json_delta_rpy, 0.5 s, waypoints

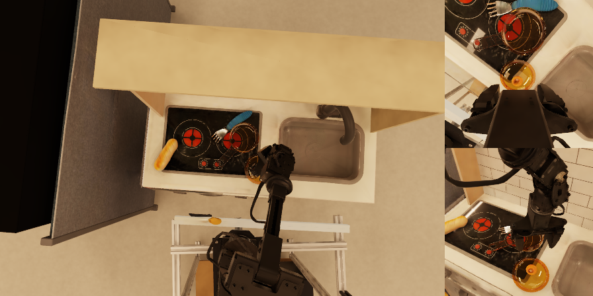R 232 -50 111, 2 11 -99, 62 -78 -7, 56. Camera 196 49 914, 8 1 -100, 7 -100 -1

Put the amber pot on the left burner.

{"arm": {"position": {"x": 12.5, "y": 35.5, "z": -24.5}, "rotation": {"roll": -3.8, "pitch": 3.7, "yaw": -32.2}}}
